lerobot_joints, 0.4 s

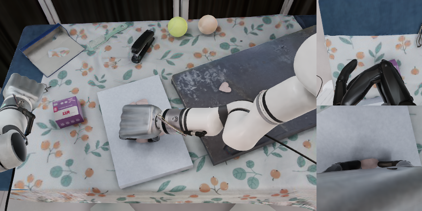R joints 92 -100 -5 -76 -70 33 -24, 332 124 34, -10 3 -99, 10 100 2, 30, tips -13 96 121, -24 123 139, -27 82 85, -45 82 84, -55 84 62. L joints -74 -69 29 -117 3 74 50, 371 417 105, -13 11 -99, 99 -2 -13, 50, tips 31 88 123, 48 129 135, 39 81 78, 58 80 75, 65 81 53. Camera 21 16 740, 50 8 -86, 4 -100 -7
{"right_j1.pos": 91.6, "right_j2.pos": -100.3, "right_j3.pos": -4.7, "right_j4.pos": -75.5, "right_j5.pos": -69.7, "right_j6.pos": 33.2, "right_j7.pos": -23.7, "right_grip.pos": 31, "right_thumb_x.pos": -12.6, "right_thumb_y.pos": 95.8, "right_thumb_z.pos": 121.0, "right_index_x.pos": -24.4, "right_index_y.pos": 122.8, "right_index_z.pos": 139.2, "right_middle_x.pos": -26.6, "right_middle_y.pos": 81.6, "right_middle_z.pos": 85.1, "right_ring_x.pos": -45.2, "right_ring_y.pos": 82.2, "right_ring_z.pos": 84.1, "right_little_x.pos": -55.0, "right_little_y.pos": 83.7, "right_little_z.pos": 61.5, "left_j1.pos": -74.1, "left_j2.pos": -69.0, "left_j3.pos": 29.3, "left_j4.pos": -116.8, "left_j5.pos": 2.9, "left_j6.pos": 74.4, "left_j7.pos": 49.9, "left_grip.pos": 53, "left_thumb_x.pos": 31.0, "left_thumb_y.pos": 87.7, "left_thumb_z.pos": 123.4, "left_index_x.pos": 48.2, "left_index_y.pos": 129.3, "left_index_z.pos": 134.6, "left_middle_x.pos": 38.9, "left_middle_y.pos": 81.2, "left_middle_z.pos": 77.9, "left_ring_x.pos": 58.3, "left_ring_y.pos": 79.9, "left_ring_z.pos": 75.3, "left_little_x.pos": 64.7, "left_little_y.pos": 80.9, "left_little_z.pos": 52.5}

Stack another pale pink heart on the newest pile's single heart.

{"right_j1.pos": 94.2, "right_j2.pos": -94.5, "right_j3.pos": -3.5, "right_j4.pos": -81.7, "right_j5.pos": -66.4, "right_j6.pos": 32.3, "right_j7.pos": -25.4, "right_grip.pos": 15, "right_thumb_x.pos": -12.8, "right_thumb_y.pos": 95.4, "right_thumb_z.pos": 121.6, "right_index_x.pos": -24.4, "right_index_y.pos": 123.5, "right_index_z.pos": 139.4, "right_middle_x.pos": -26.6, "right_middle_y.pos": 81.6, "right_middle_z.pos": 85.0, "right_ring_x.pos": -45.2, "right_ring_y.pos": 82.2, "right_ring_z.pos": 84.1, "right_little_x.pos": -55.0, "right_little_y.pos": 83.6, "right_little_z.pos": 61.6, "left_j1.pos": -74.1, "left_j2.pos": -69.0, "left_j3.pos": 29.3, "left_j4.pos": -116.8, "left_j5.pos": 2.9, "left_j6.pos": 74.4, "left_j7.pos": 49.9, "left_grip.pos": 58, "left_thumb_x.pos": 30.9, "left_thumb_y.pos": 87.9, "left_thumb_z.pos": 123.1, "left_index_x.pos": 48.2, "left_index_y.pos": 129.0, "left_index_z.pos": 134.6, "left_middle_x.pos": 38.9, "left_middle_y.pos": 81.2, "left_middle_z.pos": 77.9, "left_ring_x.pos": 58.3, "left_ring_y.pos": 79.9, "left_ring_z.pos": 75.3, "left_little_x.pos": 64.7, "left_little_y.pos": 80.9, "left_little_z.pos": 52.5}
